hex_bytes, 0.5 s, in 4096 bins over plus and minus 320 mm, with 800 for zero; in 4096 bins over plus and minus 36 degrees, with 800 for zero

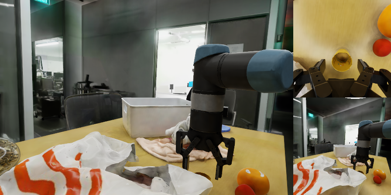R 148 232 445, 0 100 0, 90 0 -43, 66. Camera 301, 1 12 99, 100 -4 0

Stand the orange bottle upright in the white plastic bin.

7FC80386F7F97FE804444
